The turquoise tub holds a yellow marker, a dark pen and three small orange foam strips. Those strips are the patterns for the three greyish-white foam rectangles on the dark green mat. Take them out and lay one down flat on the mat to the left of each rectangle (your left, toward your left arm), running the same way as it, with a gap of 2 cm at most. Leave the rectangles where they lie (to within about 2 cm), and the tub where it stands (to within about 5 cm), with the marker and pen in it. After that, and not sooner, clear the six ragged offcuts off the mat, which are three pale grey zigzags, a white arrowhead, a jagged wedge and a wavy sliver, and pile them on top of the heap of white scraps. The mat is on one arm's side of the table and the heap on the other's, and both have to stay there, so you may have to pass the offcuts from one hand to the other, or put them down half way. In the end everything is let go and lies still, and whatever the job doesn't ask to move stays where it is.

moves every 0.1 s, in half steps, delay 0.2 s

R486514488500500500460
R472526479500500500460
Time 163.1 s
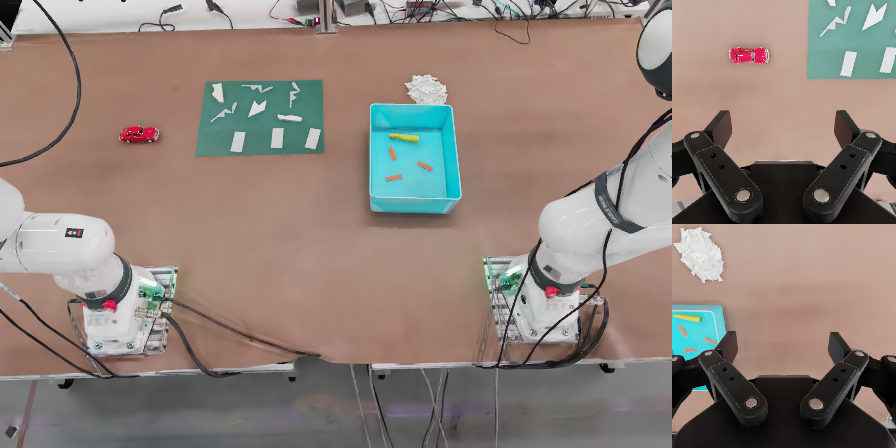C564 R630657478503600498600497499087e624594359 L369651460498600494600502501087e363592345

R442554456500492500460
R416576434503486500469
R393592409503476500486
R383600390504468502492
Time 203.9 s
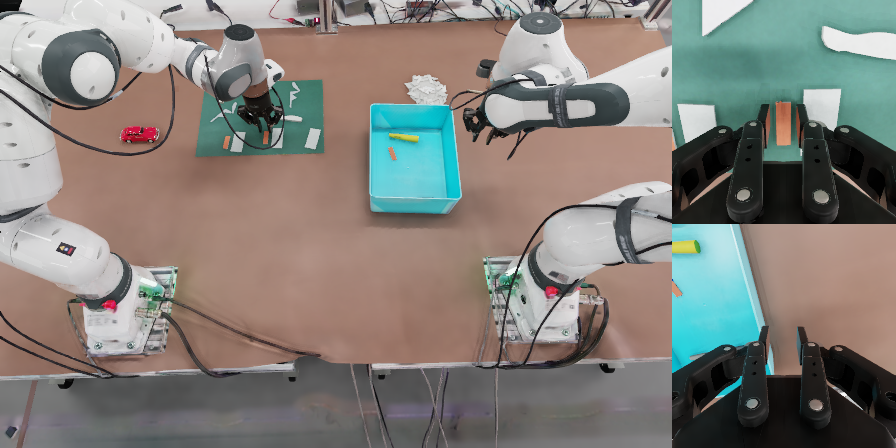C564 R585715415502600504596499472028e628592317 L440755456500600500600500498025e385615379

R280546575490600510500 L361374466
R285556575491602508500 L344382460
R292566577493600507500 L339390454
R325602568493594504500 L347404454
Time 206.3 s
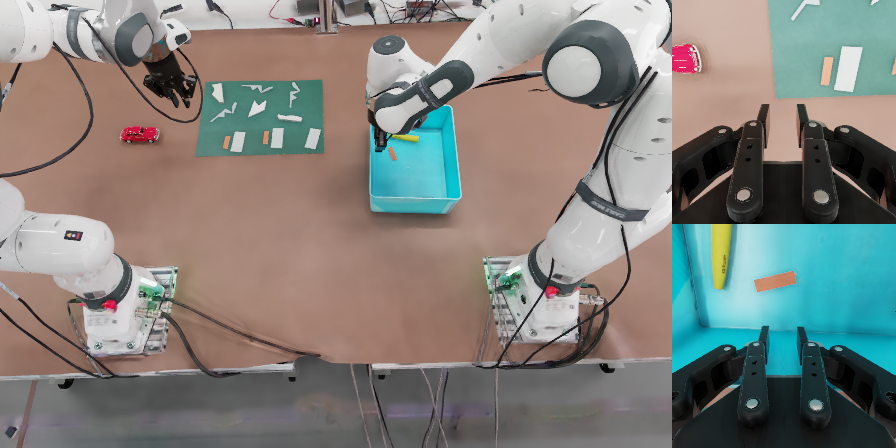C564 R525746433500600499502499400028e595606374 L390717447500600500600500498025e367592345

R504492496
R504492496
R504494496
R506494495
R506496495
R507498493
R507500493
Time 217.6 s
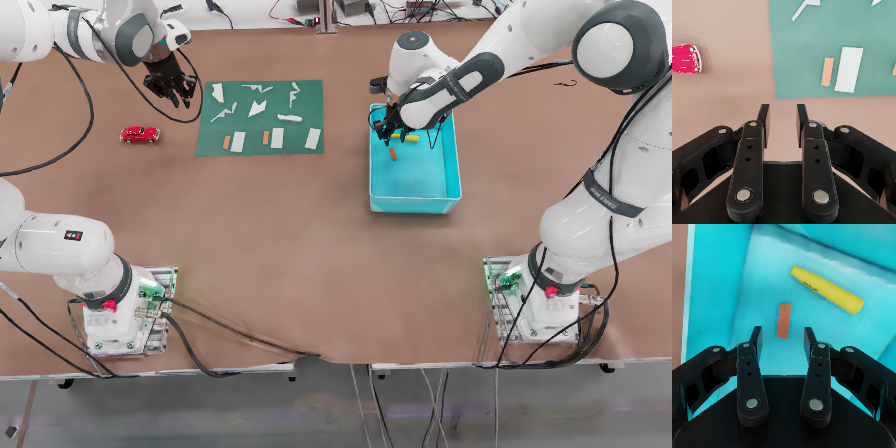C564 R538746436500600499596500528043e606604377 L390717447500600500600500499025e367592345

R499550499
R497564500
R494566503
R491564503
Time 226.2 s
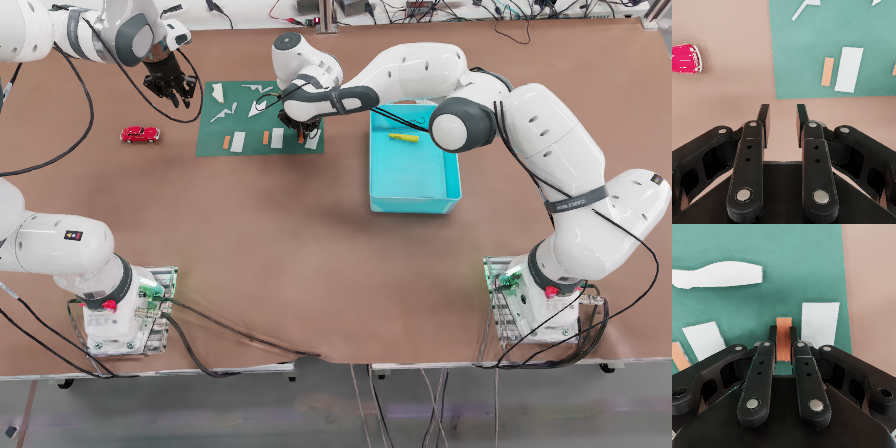C564 R468759453500600500598500479013e564659389 L390717447500600500600500499025e367592345

R502494496
R503496494
R503496494
R503496494
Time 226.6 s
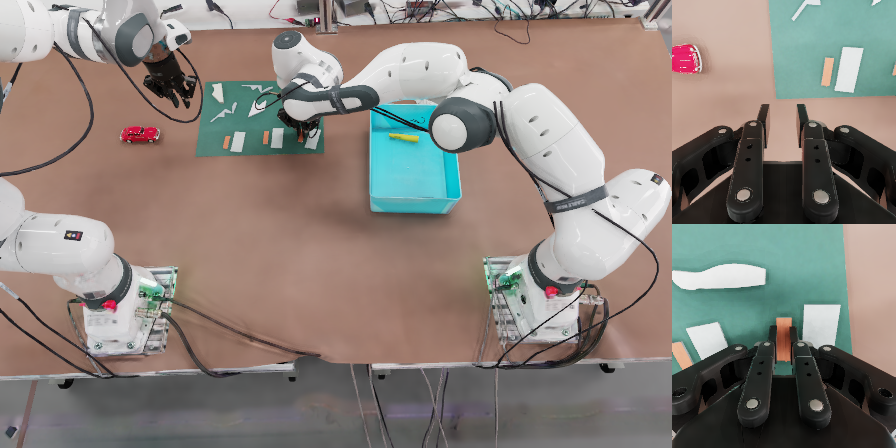C564 R467758453500600500598500480013e564659389 L390717447500600500600500499025e367592345

R503496494
R503496494
R503496494
R502496496
R502496496499500501514 L500498500500500500517
R502496496499500501512 L500498500500500500517
R502498496499500501512 L517504512500500500516
R503498494 L532510522
R503480494 L568524546
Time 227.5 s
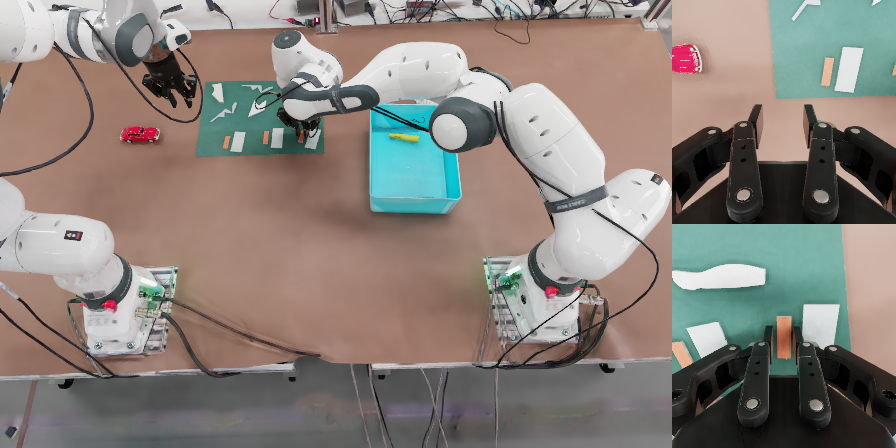C564 R467758453500600500598500480023e564659389 L390717447500600500600500499039e367592346

R504458496 L598536570
R516412499 L627550595
R527374499 L645560611
R564352495 L652568618
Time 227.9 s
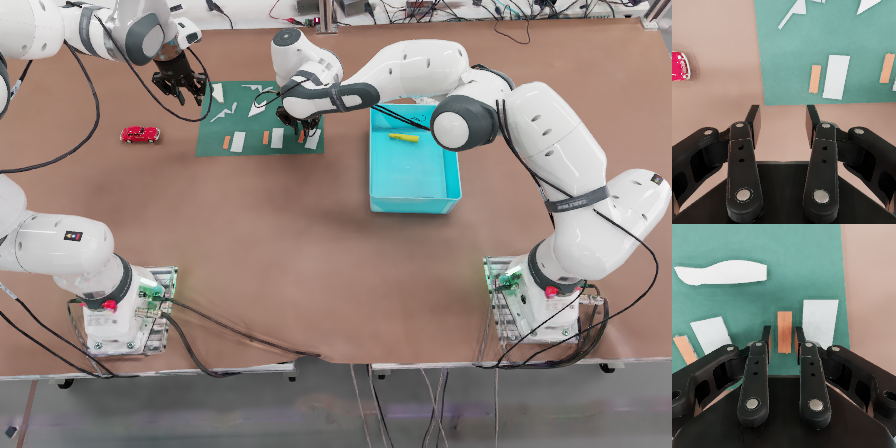C564 R467755453500600500598500480025e565656389 L398719451499600501600501499041e368594350

R595344490 L652570621
R639366485 L650570619496498498500
R670392480 L646566618494498500500
R692428476 L643564615496496501500
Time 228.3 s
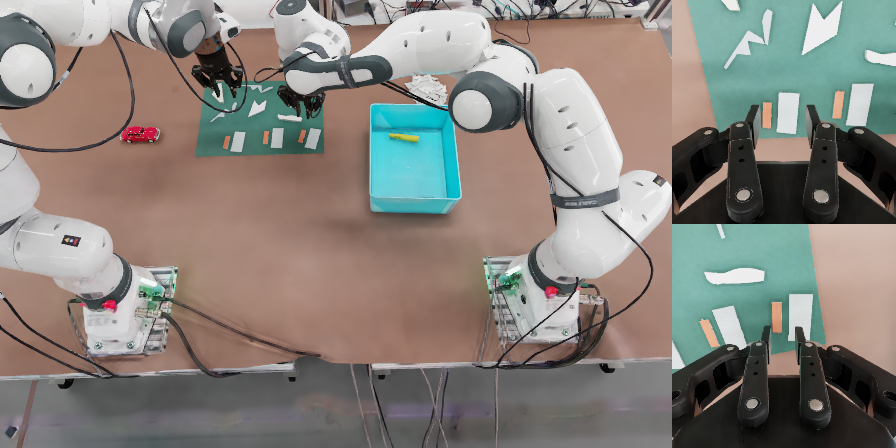C564 R473734454499600500598501480025e571640388 L420726465500600502600500498041e375603368

R699452472 L642564616494498503500
R700474471 L632566609496498504500
R698484471 L621568603
R693486472 L599566588
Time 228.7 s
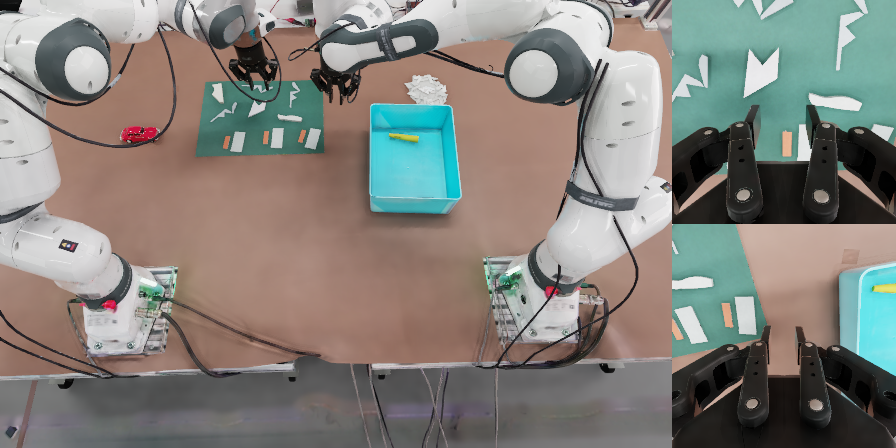C564 R499721453501600498598499480025e588617383 L441734479502600501600498499041e384619383

R689484476 L582562576
R673482480506500503500 L556554557
R659480485506500503500 L535546544
R630478490507500504500 L518530527
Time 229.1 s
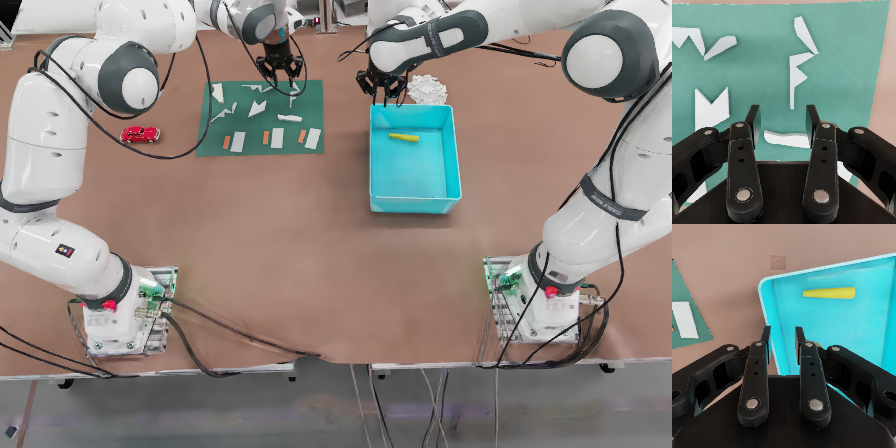C564 R529721450501600497598498479025e602603373 L456743490501600500600499500041e393637393

R606478496507498504500 L507518516
R571480502507498504500 L501506507
R547482506507498504500
R517484512507498504500
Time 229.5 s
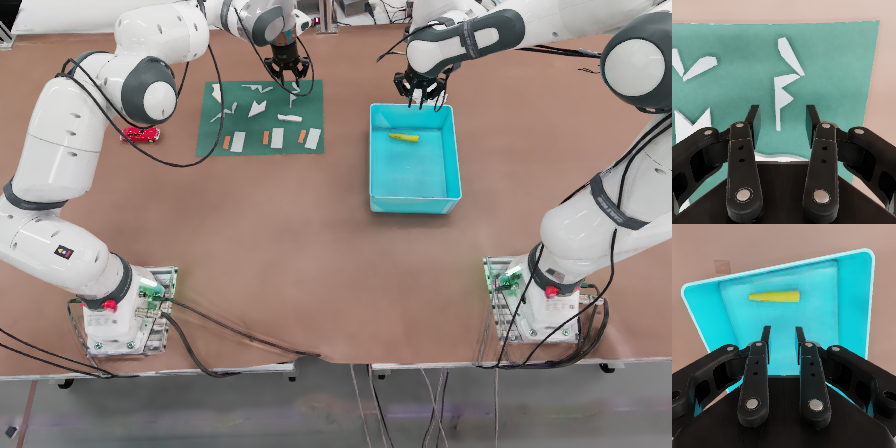C564 R551719446502600496598497479025e610596363 L459747494502600500600498500041e396647395

R498486516508498506500 L499504499
R488486519508500506500 L501506499
R485486519507500504500 L503508500
R485486519507500504500 L501508501
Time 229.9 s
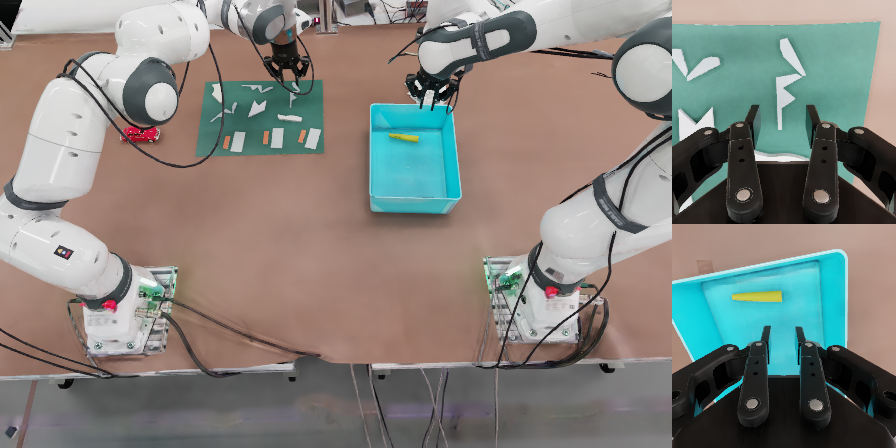C564 R557719445502600497598497480025e612595359 L459746494500600500600500500041e396648395

R485486519507500504500 L500506503
R487486518504500504500
R490490512
R494492508 L499496499
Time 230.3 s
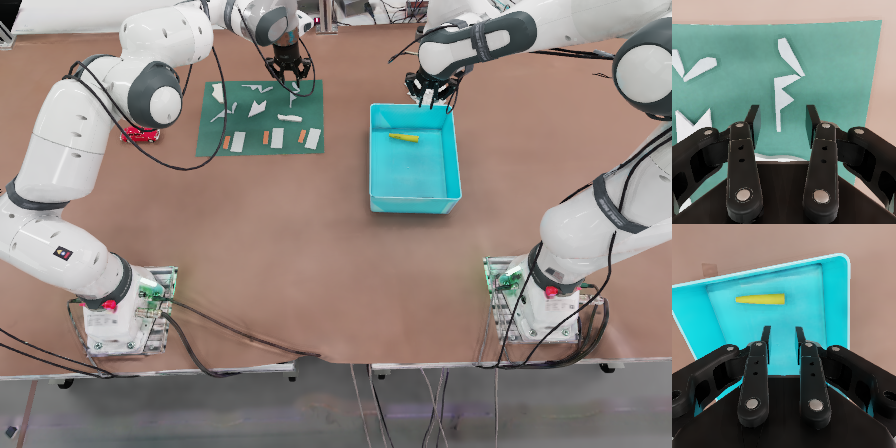C564 R556718446501600499598499479025e612594358 L459748494499600500600501500041e398649395

R494496508 L499496499
R496498507
R496500504
hold
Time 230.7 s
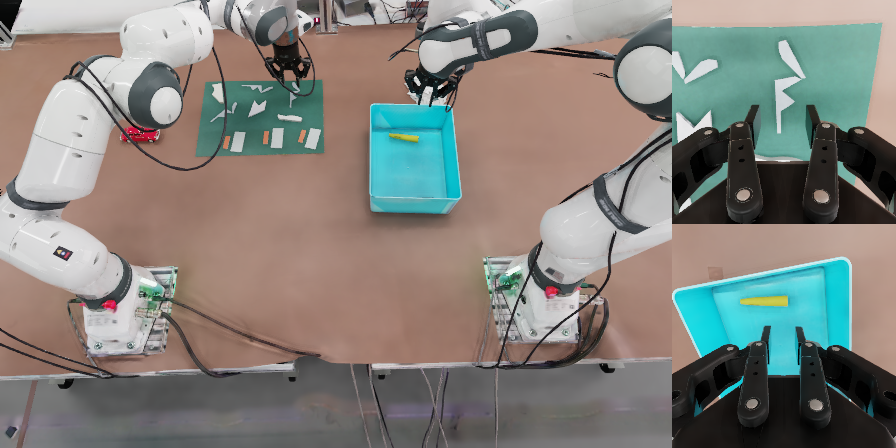C564 R556717447500600500598500479025e612594358 L459748494499600500600501500041e398650395

R499504501
R500504500
R500506500
R500504500
R499504499
R497504500 L500498497
R497504500 L500498497
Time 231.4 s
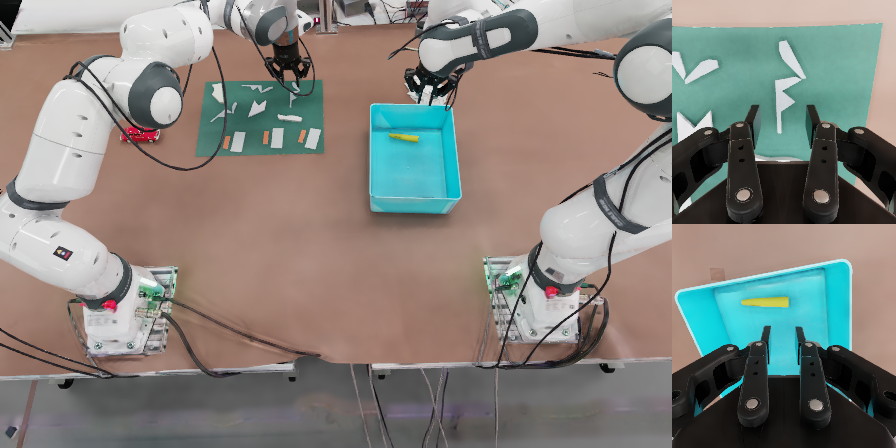C564 R556717448500600500598500479025e612594358 L459748494499600500600501500041e397650395

R499504501 L502498496
L502498496
L502500496
L502500496
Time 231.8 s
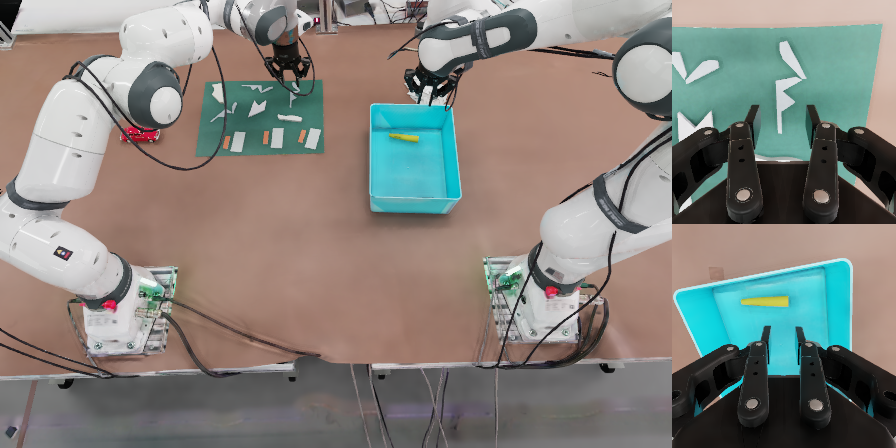C564 R555717448500600499598500479025e612594359 L459747494499600500600501500041e397650395

hold
hold
hold
hold
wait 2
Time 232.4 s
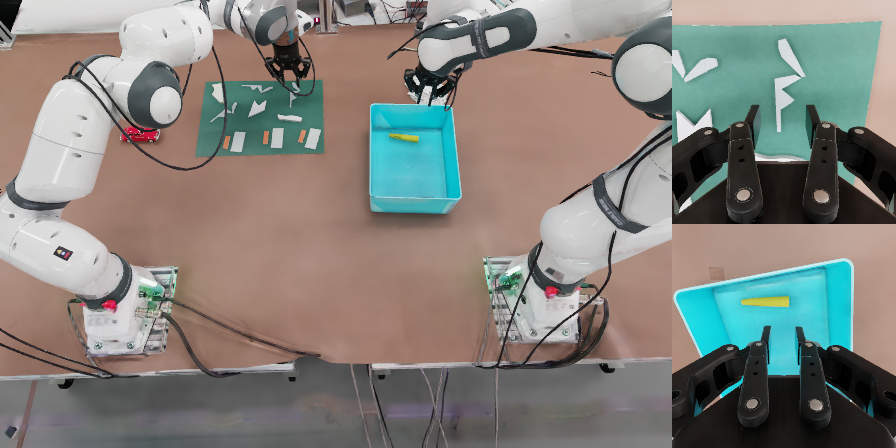C564 R555717448500600499598500479025e612595359 L459747494499600500600501500041e397649395

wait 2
L500516500
L501532499
L501546499
L504558504
L505560509
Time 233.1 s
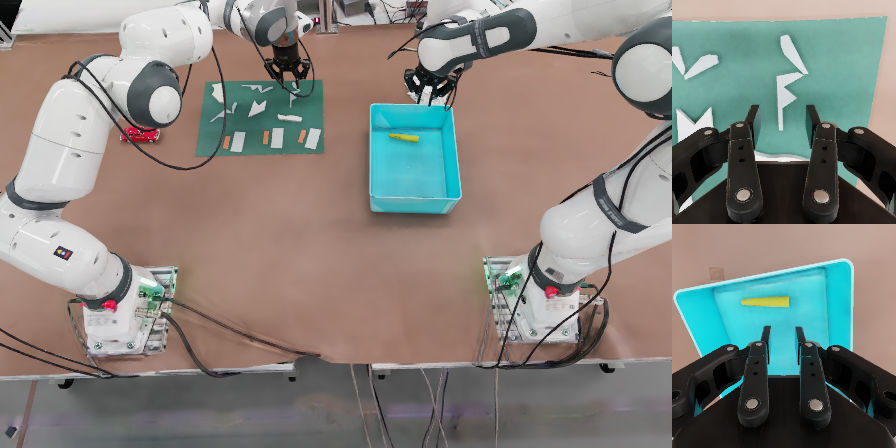C564 R555717448500600499598500479025e612595359 L459749493499600499600501500041e397649395

L507558513503498497500
L507550516
L506540519506498497500
L508530520506498497500
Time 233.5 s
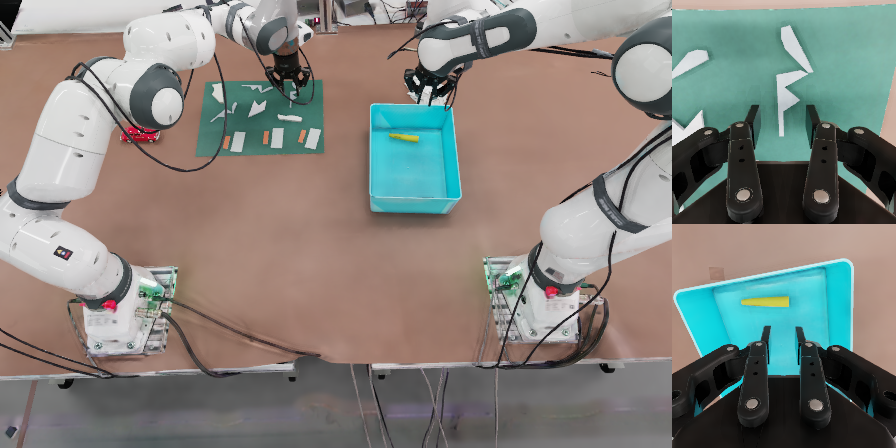C564 R555717448500600499598500479025e612595359 L458755491499600497600501500041e397651396

L508524520506498497500
L506520519
L506520519
L506518519
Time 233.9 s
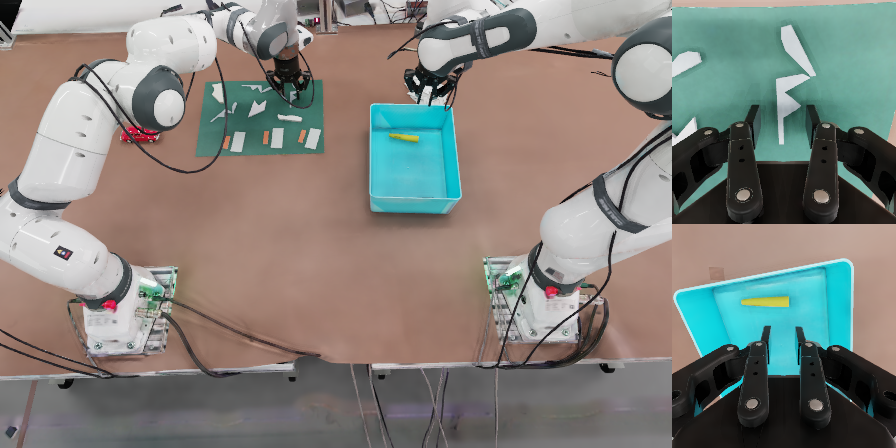C564 R555717448500600499598500479025e612595359 L458758491499600497600501500041e397653396

L508516517
L508516517
L508514517
L507514516
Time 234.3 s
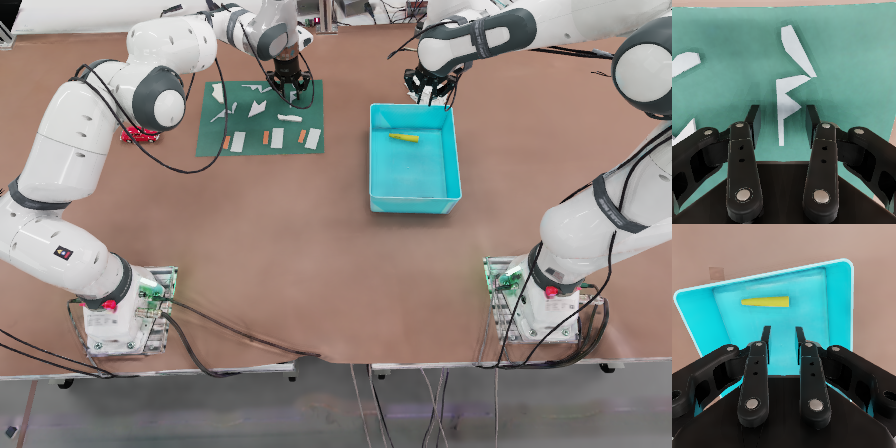C564 R555717448500600499598500479025e612595359 L458759491499600498600501500041e397653396

L505510514
L502506511
L501504507
L501504504
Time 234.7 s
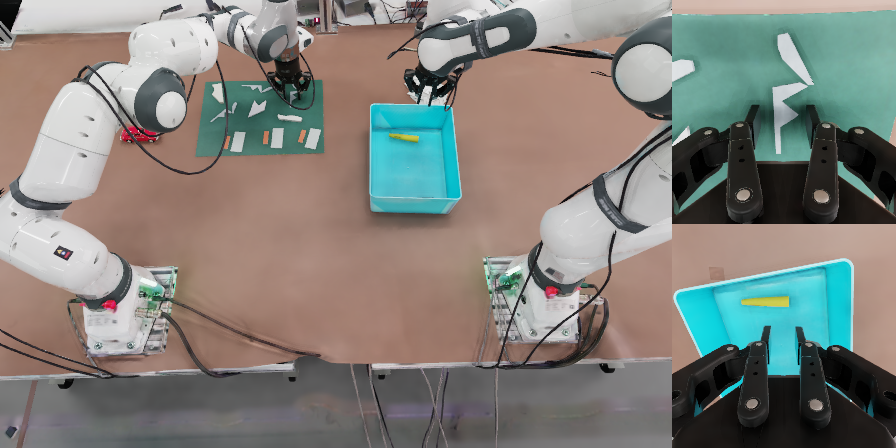C564 R555717448500600499598500479025e612595359 L459760493501600499600499500041e398655397

hold
hold
hold
hold
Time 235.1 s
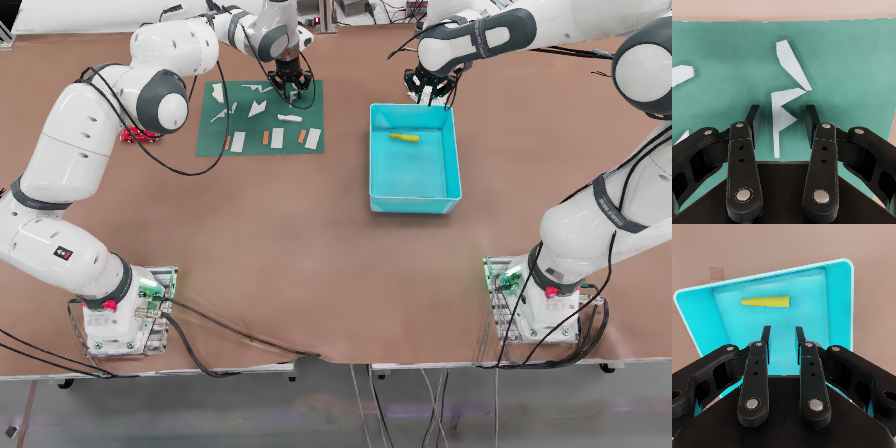C564 R555717448500600499598500479025e612595359 L459760494500600500600500500041e398656397

hold
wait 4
L499498499500500500460
L499496499500500500460
L499496499500500500460
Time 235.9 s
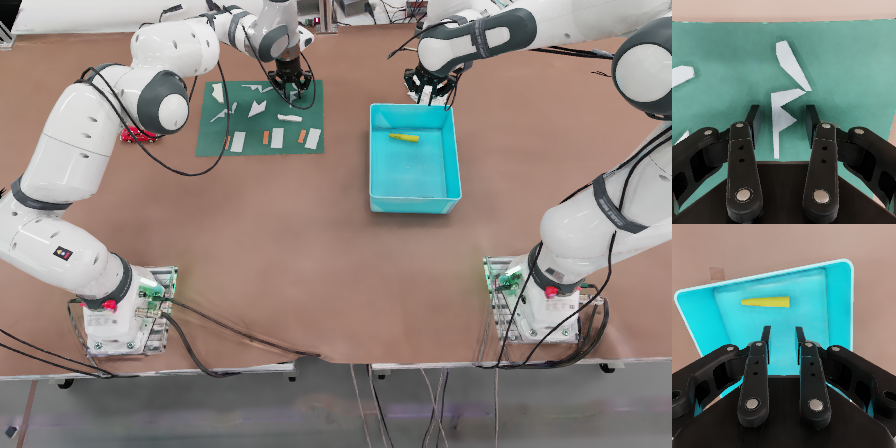C564 R555717448500600499598500479025e612595359 L459760494500600500600500501041e398656397

L497494494499500501476
L499494493497500500480
L499494493497500500480
L499494493497500500480
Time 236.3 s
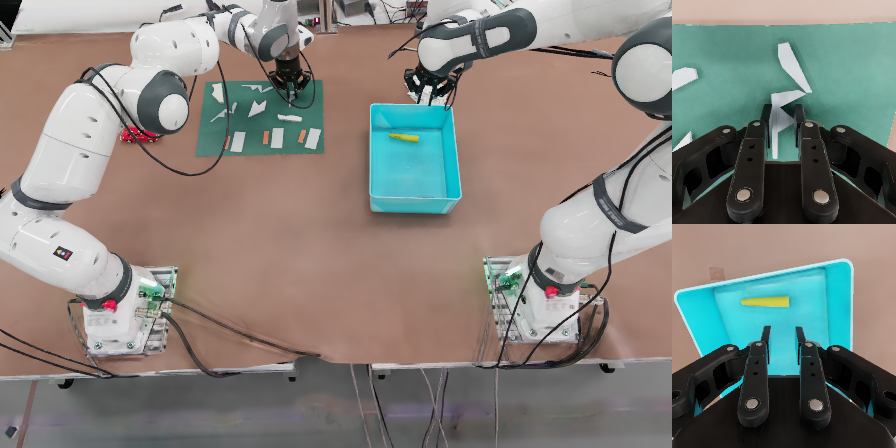C564 R555717448500600499598500479025e612595359 L459760494500600500600500501020e398656397

L499494493
L499494493
L499494493
L499494493
L499494493
L499494493
L499494493
L500494494
L500494494
L502494496
L502494496
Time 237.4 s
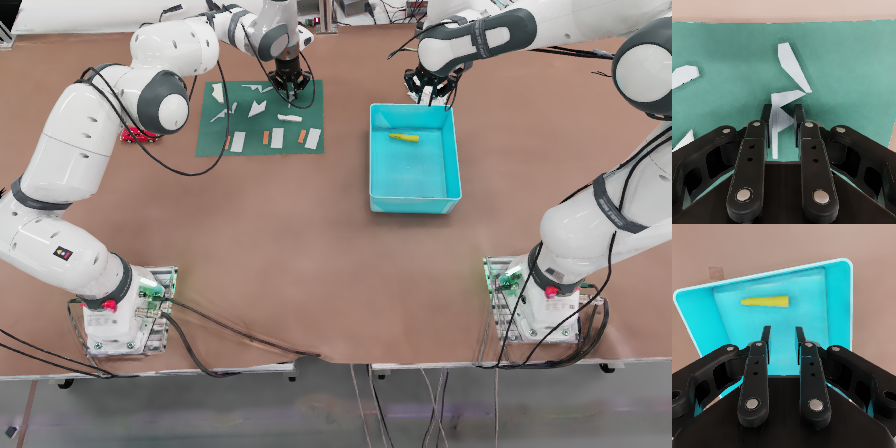C564 R555717448500600499598500479025e612595359 L459760494499600499600501501020e398656397

L501494499
L501496499
L499498499
hold
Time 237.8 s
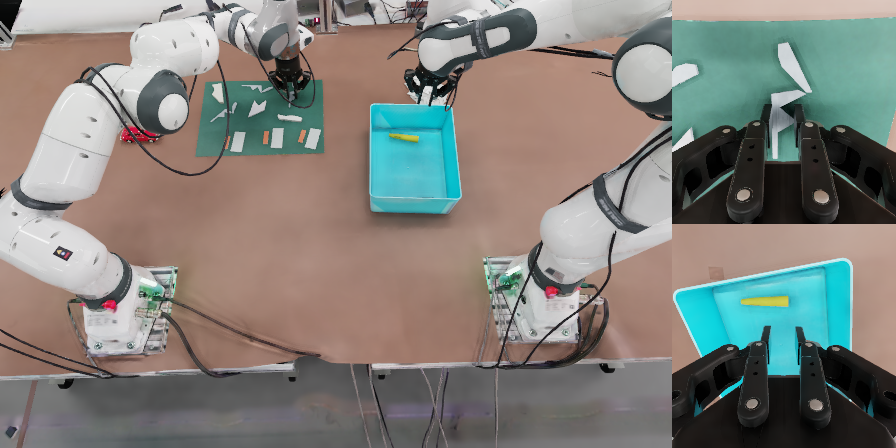C564 R555717448500600499598500479025e612594359 L459759493499600499600501500020e398656396

hold
hold
hold
hold
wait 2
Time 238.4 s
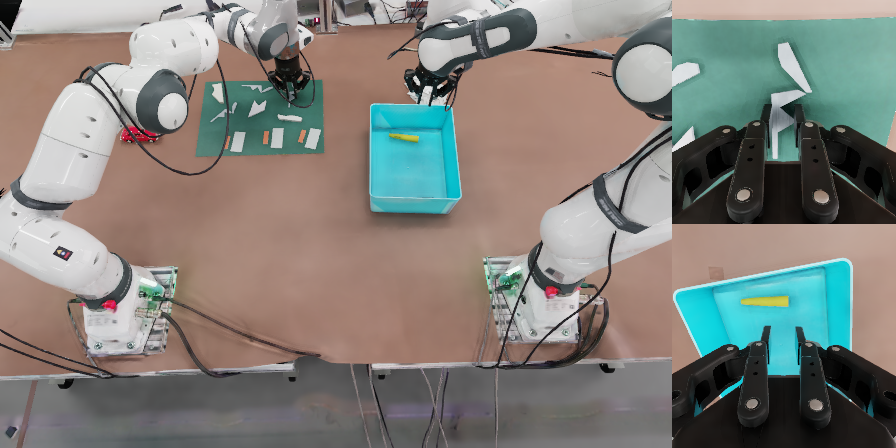C564 R555717448500600499598500479025e612594359 L459759493500600499600500501020e398655397

hold
hold
hold
hold
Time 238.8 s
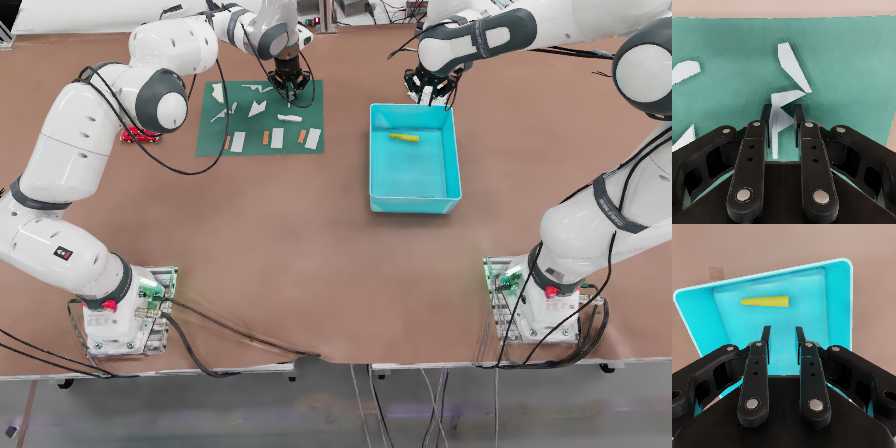C564 R555717448500600499598500479025e612594359 L459759493500600499600500501020e398654396

L504480502
L507460499
L539436483
L565420464
L604432438
L630452422501496504490
L638480420503496503490
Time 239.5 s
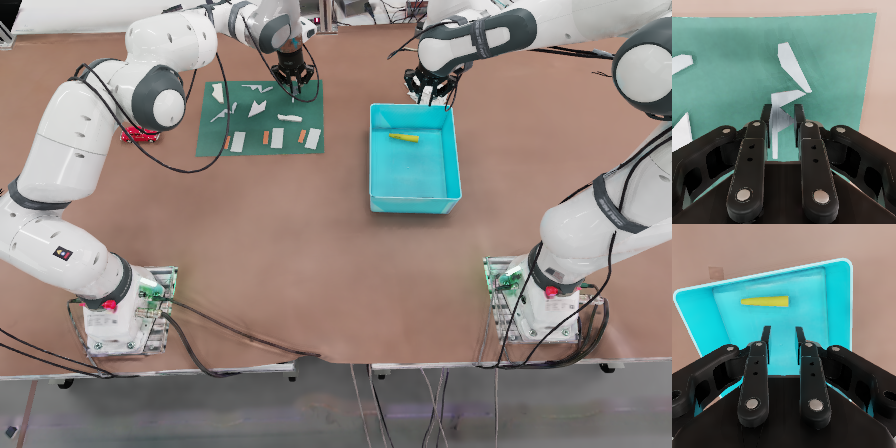C564 R555717448500600499598500479025e612594359 L465751491502600499600498500020e399651395

L635500425504494502490
L614516443506494500490
L597524461509494497490
L573538481509494497490
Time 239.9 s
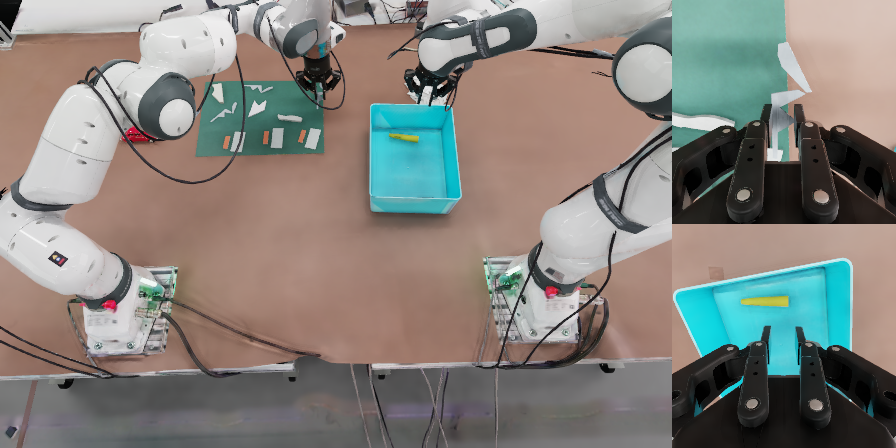C564 R555717448500600499598500479025e612594359 L485745477502600499600498500020e407649389

L557550496509494497490
L534552510507494499490
L521550519508494500490
L512542524508494500490
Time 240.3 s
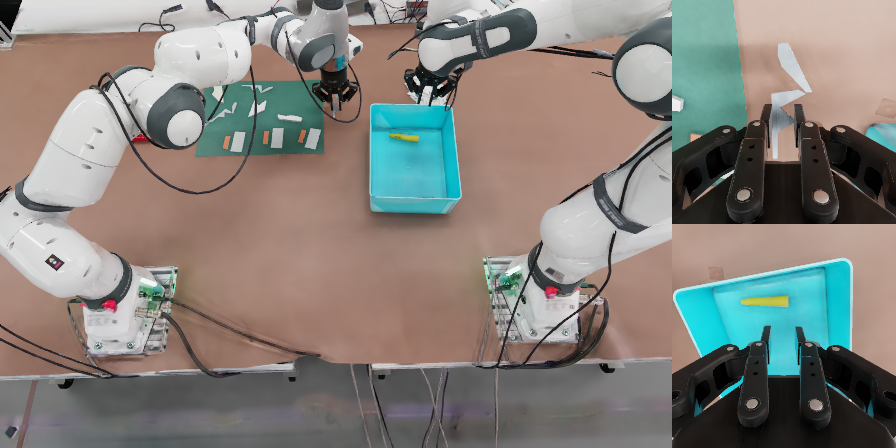C564 R555717448500600499598500479025e612594359 L496749470504600500600496500020e411651387

L509534524508496500490
L508528523507496502490
L509524522507496502490
L509524522507496502490
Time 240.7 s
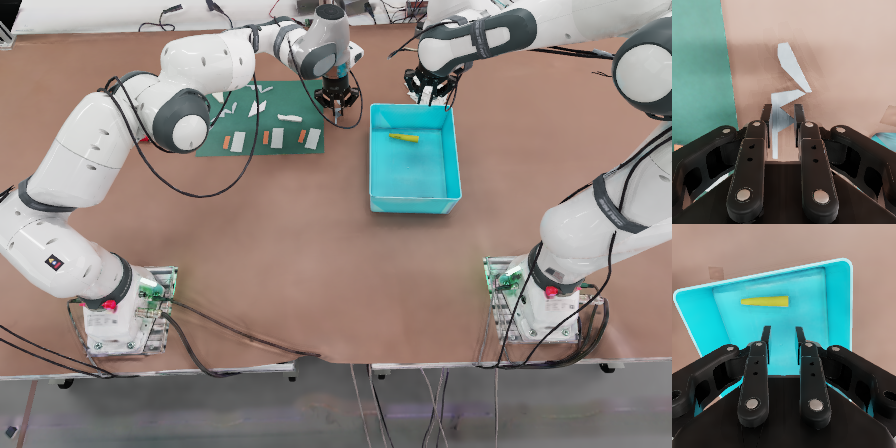C564 R555717448500600499598500479025e612594359 L497754470505600501600495501020e412655387

L508524520507496502490
L509522519507496502490
L509518519507496502490
L509514519508496503490
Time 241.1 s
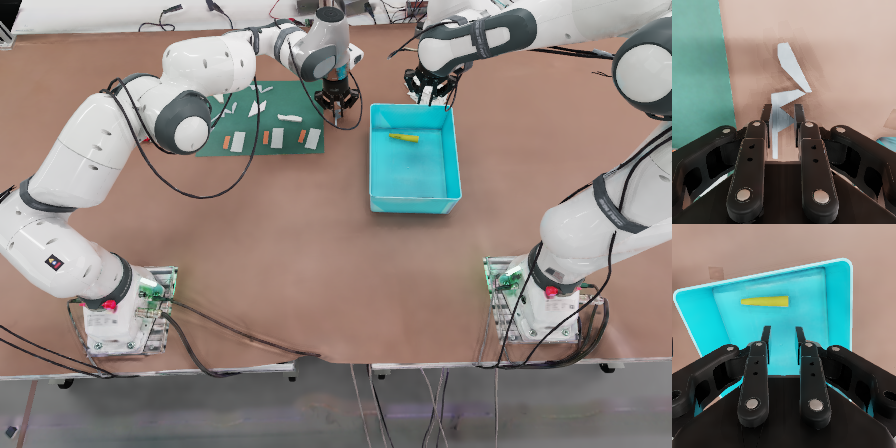C564 R555717448500600499598500479025e612594359 L497756470505600500600495501020e412656387

L509510519508498503490
L509510519508498503490
L508510520508498503490
L508508520507498502490
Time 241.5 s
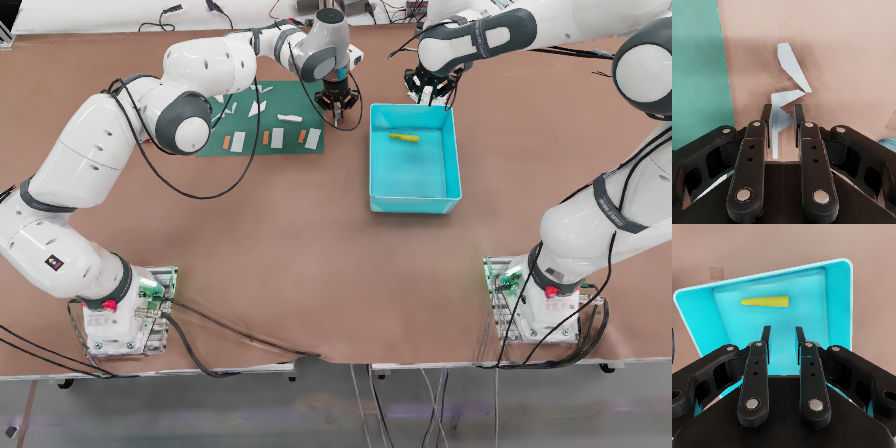C564 R555717448500600499598500479025e612594359 L497757470505600500600495501020e413657387

L508504517506498500490
L505496517
L502490514
L500490508
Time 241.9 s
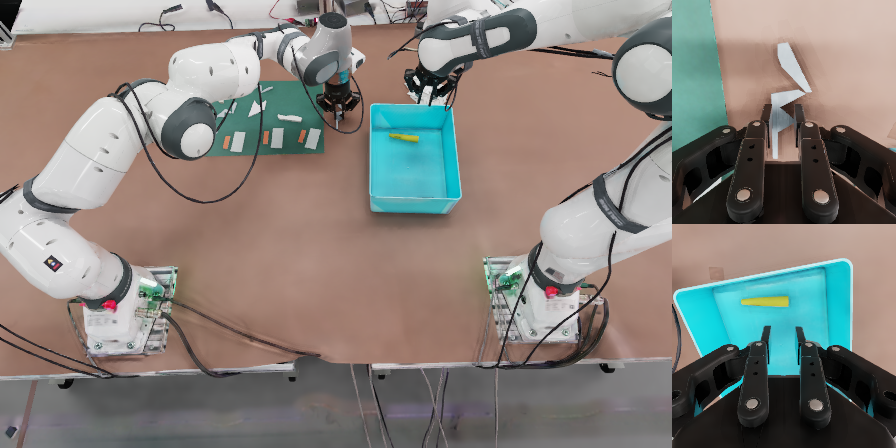C564 R555717448500600499598500479025e612594359 L498759471504600502600496502020e414660387

L497492503
L494496497
L495500494
L495500494
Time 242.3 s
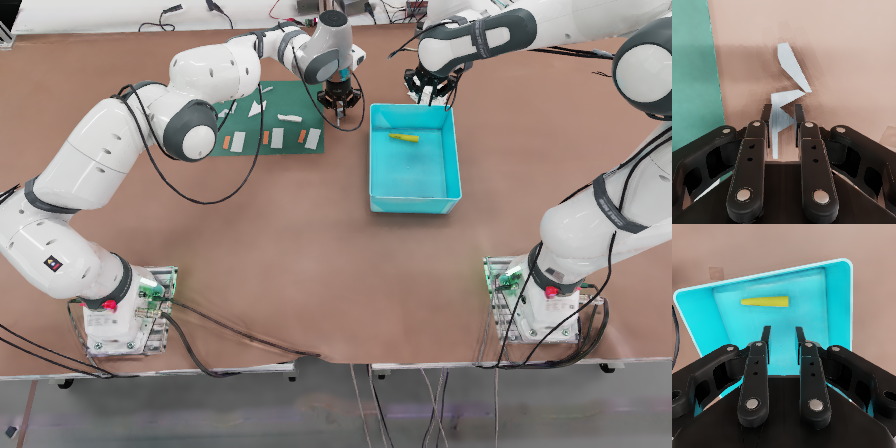C564 R555717448500600499598500479025e612594359 L499758474505600505600495502020e414661387

L495500494
L496500496
L496498496
L497498497
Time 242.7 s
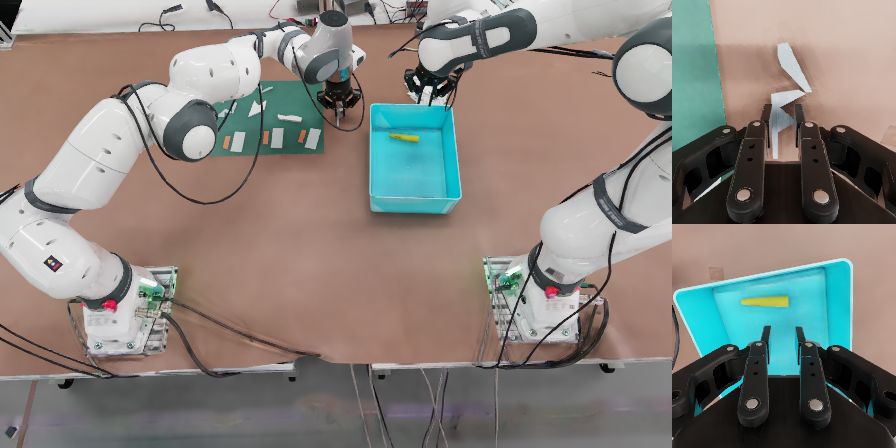C564 R555717448500600499598500479025e612594359 L498758473504600504600496502020e414661387

L497498497
L497498497
L497498497
L499498496
L499498496
L500498497
L500496497
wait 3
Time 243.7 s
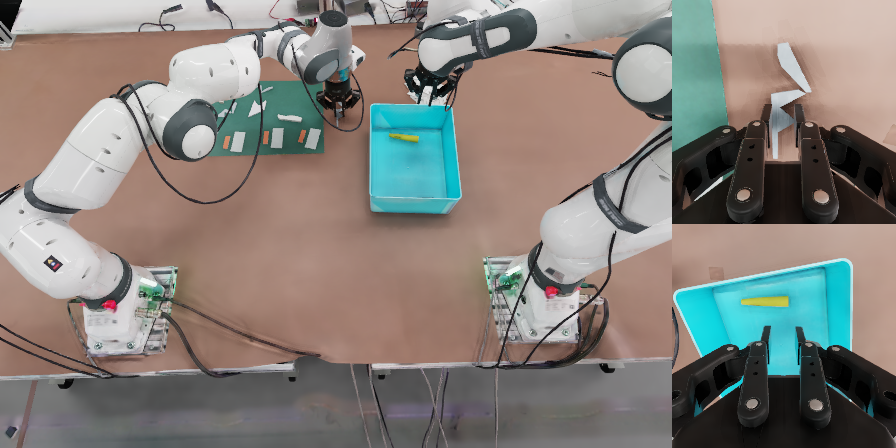C564 R555717448500600499598500479025e612594359 L498758473504600504600496502020e414661387

hold
hold
hold
hold
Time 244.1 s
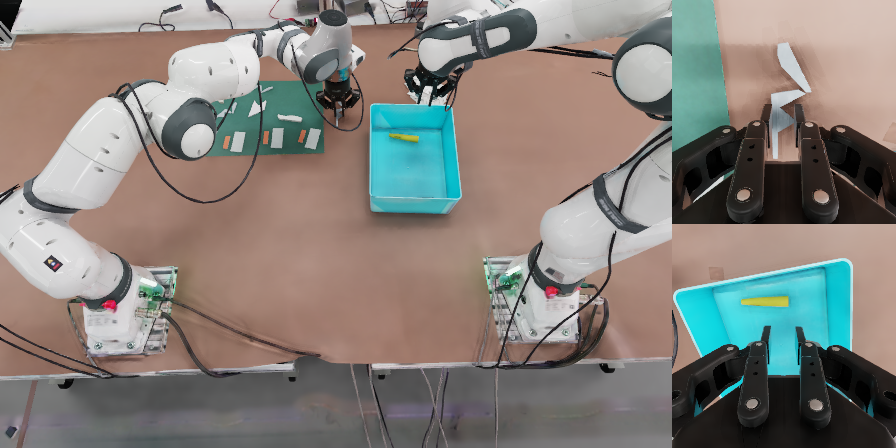C564 R555717448500600499598500479025e612594359 L498758473504600503600496502020e414660387

hold
R499500501500500500516 L501502501501500499516
R499500501500500500516 L501502501501500499516
R499500501500500500515 L501500501501500499516
L501498501500500500509
L499480501
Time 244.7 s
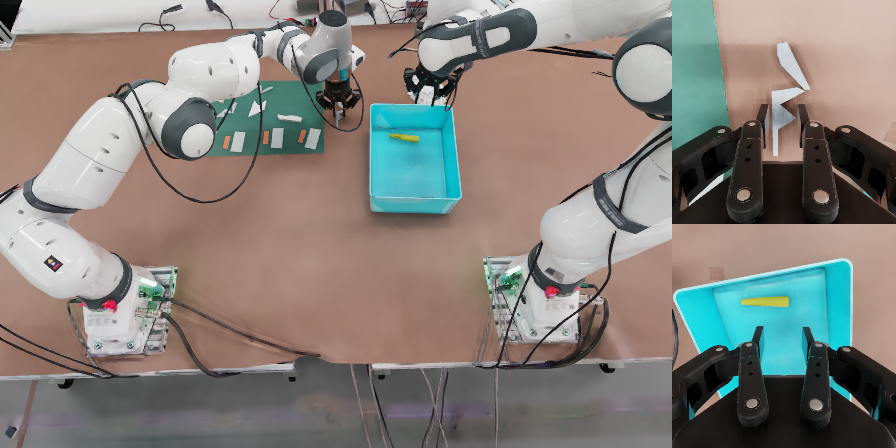C564 R555717448500600499598500479040e612594359 L498758472504600503600496502031e414660387

L496460501
R478502509 L463438504491504503500
R458504517 L428420505484506504500
R417508537500496500500 L380426506486510505500
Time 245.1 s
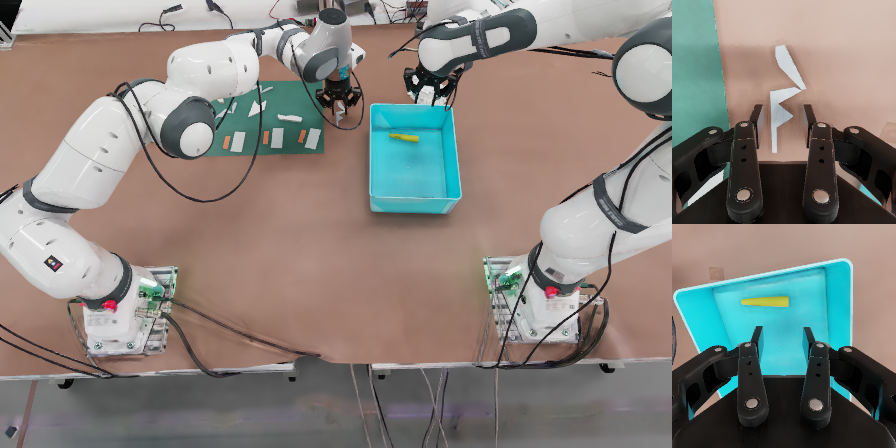C564 R555717448500600499598500480040e612595359 L498756473505600504600495502036e413658387

R378514557500494500500 L347440509487514504500
R343524576499490499500 L326464502491516503500
R323534586496488498500 L320480496494518503500
R317550592493488498500 L321492490496518501500
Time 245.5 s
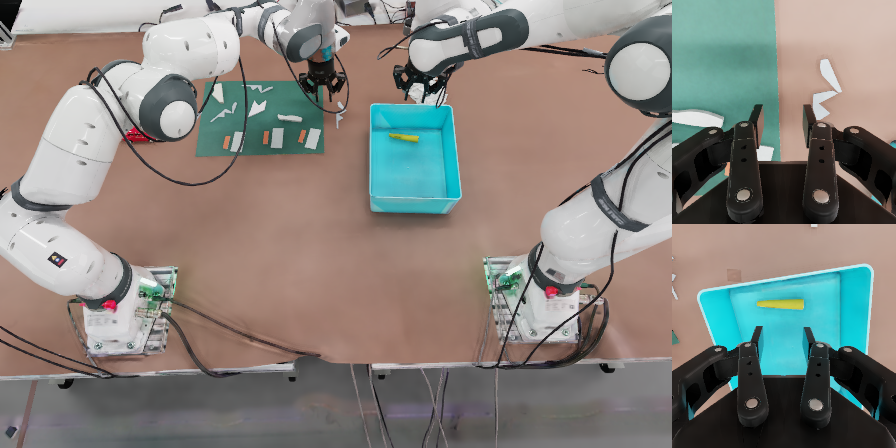C564 R546716451499600502599501483040e609597363 L483745478502600500600498500036e406647389

R317560595493488498500 L325498489497518500500
R330582594493488498500 L342500489499518499500
R339598591493488498500 L356500493499518499500
R370618581494490497500 L383502495500516500500
